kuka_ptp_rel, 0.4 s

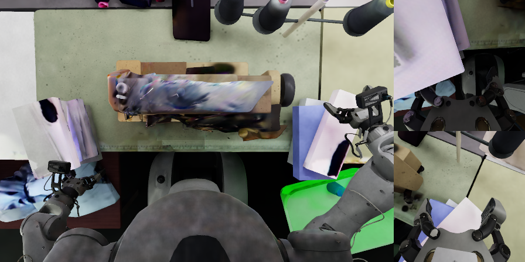R joints -104 -63 137 -113 -34 -45 65, 358 -455 200, 75 29 -60, 37 -93 2, 121. L joints 154 -78 -129 -120 47 -36 -30, 98 416 72, 55 -19 -81, -6 -98 19, 119. Camera 298 -2 938, -7 1 -100, -1 -100 -1

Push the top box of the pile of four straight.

L: PTP_REL {A1 3.66, A2 -3.77, A3 -0.33, A4 0.19, A5 4.04, A6 -3.58, A7 5.22}
L: GRIP(120.6)
